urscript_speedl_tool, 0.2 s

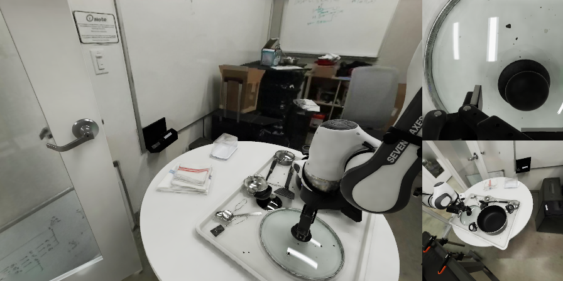R 289 525 420, 0 100 0, -58 0 -82, 89. Camera 593, 0 48 88, 100 -1 0

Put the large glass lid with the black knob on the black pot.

speedl(in_tool([0.000, -0.001, 0.000, 0.00, 0.00, 0.00]), a=5)
rq_move(0)
